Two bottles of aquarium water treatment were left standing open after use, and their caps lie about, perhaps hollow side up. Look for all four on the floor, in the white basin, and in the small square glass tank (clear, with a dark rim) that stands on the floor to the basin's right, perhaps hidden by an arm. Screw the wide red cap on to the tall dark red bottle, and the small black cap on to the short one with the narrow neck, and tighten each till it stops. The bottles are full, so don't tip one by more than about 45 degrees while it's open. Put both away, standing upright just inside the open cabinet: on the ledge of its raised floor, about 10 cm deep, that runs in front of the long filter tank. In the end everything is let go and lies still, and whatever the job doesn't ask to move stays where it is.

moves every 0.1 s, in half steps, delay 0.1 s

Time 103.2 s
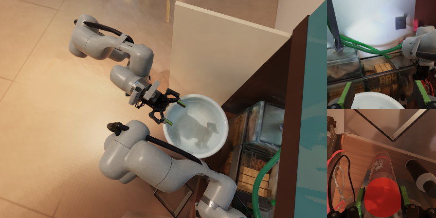C573 R561755199495600500495500600053e466661262 L519671295582503443443501418088e395691411

R505532495
R505534495
R505532495
R505538495
R505544495
R503546497
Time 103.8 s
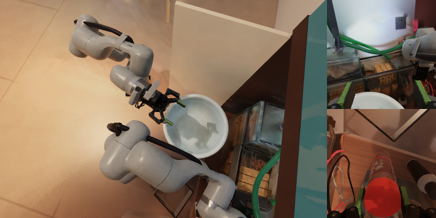C573 R561757199495600500495500600053e466661262 L519671295582503443443501418088e395691411

R503552497
R500500500
hold
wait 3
R500502500500500500522
R500502500500500500522
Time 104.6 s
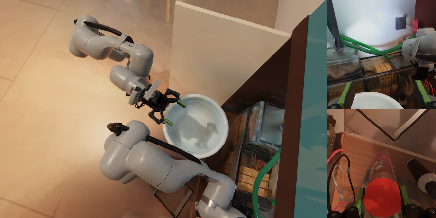C573 R562757199496600500495500600053e466661262 L519671295582502443443501418088e395691411

R500502500500500500522
R500502500500500500517
R498504501
R496504501
R496504501
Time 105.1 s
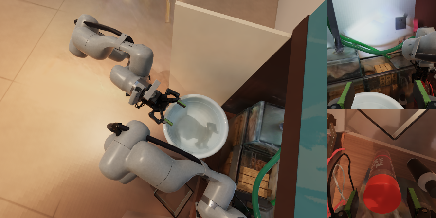C573 R562756198496600500495500600075e466661262 L519671295582502443443501418088e395691411

R496504501
R496504501
R496504501
R498504501
R498504501
R495456503
R491408502
R476364507
R465340510
R444340518
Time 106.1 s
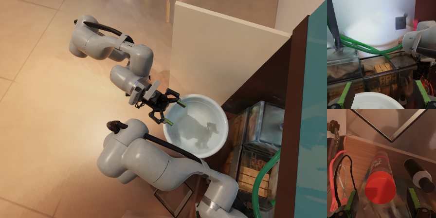C573 R559746199494600500496500600075e463662265 L519671295582502443443501418088e395691411

R429348522
R449398517501494496500
R473444510501494496500
R497482503502494499500
R508500500504494499500
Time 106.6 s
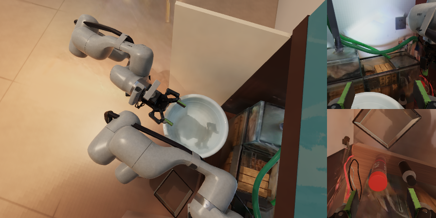C573 R549723202495600498498502600075e455664274 L519671295582502443443501418088e395691411

R511504498504494499500
R511504498504494499500
R511504498504494499500
R511502498
R511500498
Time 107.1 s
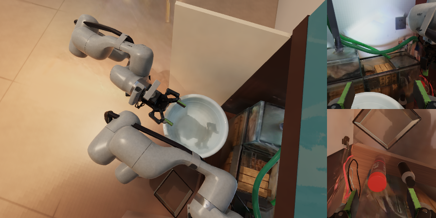C573 R549724202495600499496501600075e455664274 L519671295582502443443501418088e395691411

R510496500
R508494500
R508494502
R505496503
R503498505
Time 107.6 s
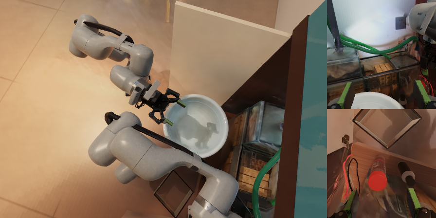C573 R549724202495600499495500600075e456664273 L519671295582503443443501418088e395691411

R501500504
hold
hold
hold
hold
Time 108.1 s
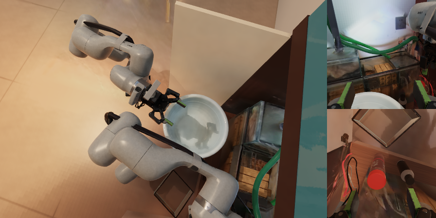C573 R550724202496600500495500600075e456664272 L519671295582503443443501418088e395691411

hold
hold
hold
hold
hold
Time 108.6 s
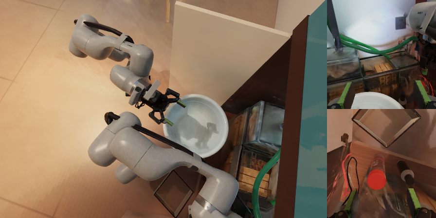C573 R550724202496600500495500600075e456664272 L519671295582503443443501418088e395691411

hold
hold
hold
hold
hold
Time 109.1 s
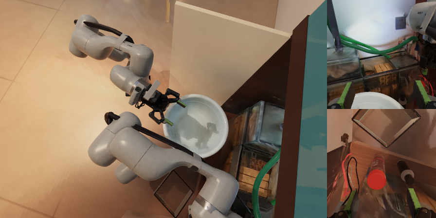C573 R550724202496600500495500600075e456664272 L519671295582503443443501418088e395691411

done
